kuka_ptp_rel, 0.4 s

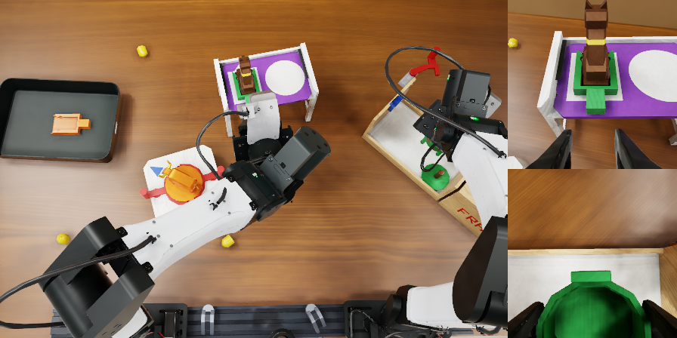R joints -12 93 58 -29 17 29, 357 -369 102, 35 -36 -86, -72 -70 0, 64. L joints -50 98 62 -14 -51 -41, 357 16 173, 86 17 -48, 19 -98 -1, 30. Camera 29 22 903, 30 0 -95, -1 -100 0

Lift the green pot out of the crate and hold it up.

R: PTP_REL {A1 0.06, A2 3.54, A3 -4.09, A4 7.38, A5 1.93, A6 0.27}
R: GRIP(52.2)
L: GRIP(30.3)
